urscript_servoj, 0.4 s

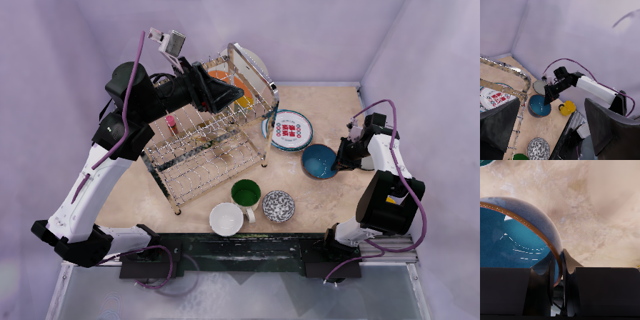R joints -18 88 64 -53 -18 -3, 278 -343 106, 30 22 -93, -18 -94 -28, 7. L joints -33 73 97 -19 25 -32, 257 31 526, 53 -85 8, -76 -42 50, 88. Camera -172 8 955, 49 0 -87, 0 -100 0
servoj([-0.3211, 1.5294, 1.1143, -0.9283, -0.3064, -0.0543]) # right
rq_move(235) # right
servoj([-0.5771, 1.2780, 1.6975, -0.3330, 0.4389, -0.5655]) # left
rq_move(0) # left

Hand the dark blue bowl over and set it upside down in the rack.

servoj([-0.2632, 1.3371, 1.0237, -0.9250, -0.5036, 0.1433]) # right
rq_move(255) # right
servoj([-0.6425, 1.2351, 1.6553, -0.3126, 0.2538, -0.6892]) # left
